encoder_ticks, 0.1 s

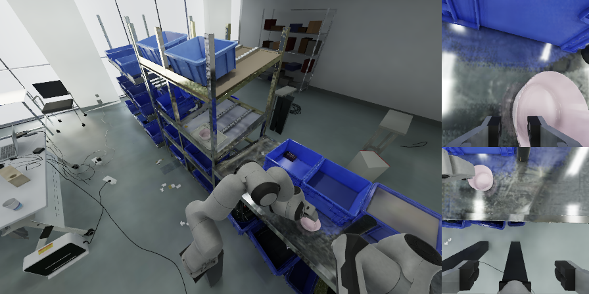R joints 1 -41 -1 -152 -1 112 45, 335 -250 332, 2 0 -100, 2 -100 0, 78. L joints -12 35 -16 -119 -37 176 57, 581 -18 50, 29 -34 -90, -2 -94 35, 26. Camera -119 -10 1045, 49 56 -67, 76 -65 0
2061,1582,2035,314,2040,3327,2555,78,1917,2449,1861,692,1622,4056,2700,26

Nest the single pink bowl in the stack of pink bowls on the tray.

2061,1582,2035,314,2040,3327,2555,78,1909,2472,1865,713,1628,4064,2702,28
